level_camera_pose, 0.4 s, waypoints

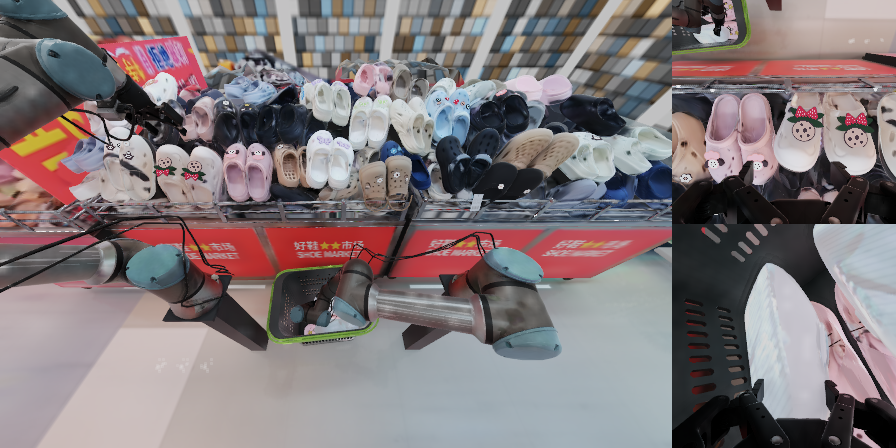R -90 1245 447, 34 82 46, -27 55 -79, 70. L -540 251 637, -1 89 46, -100 -1 0, 88. Camera 1399, 0 73 68, 100 0 0
R477811362534582546473555421070 L365563409499589546400499500088

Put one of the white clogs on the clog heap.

R478814363533583546473555421030
